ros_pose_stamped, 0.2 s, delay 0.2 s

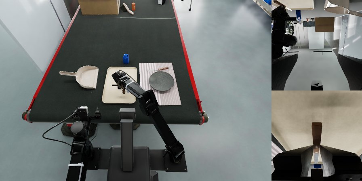R 517 77 41, 54 2 -84, -1 100 1, 14. L 246 258 197, 100 1 -8, -1 100 2, 85. Camera -174 -45 971, 57 3 -82, 2 -100 -2
right_pose: {position: {x: 0.5167, y: 0.0771, z: 0.0410}, orientation: {x: -0.005, y: 0.960, z: 0.007, w: 0.281}}
right_gripper: {position: 0.0141}
left_pose: {position: {x: 0.2459, y: 0.2581, z: 0.1965}, orientation: {x: 0.004, y: 0.734, z: 0.012, w: 0.679}}
left_gripper: {position: 0.0852}

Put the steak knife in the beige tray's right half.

right_pose: {position: {x: 0.5153, y: 0.0767, z: 0.0201}, orientation: {x: -0.006, y: 0.961, z: 0.001, w: 0.275}}
right_gripper: {position: 0.0000}
left_pose: {position: {x: 0.2459, y: 0.2581, z: 0.1966}, orientation: {x: 0.004, y: 0.734, z: 0.012, w: 0.679}}
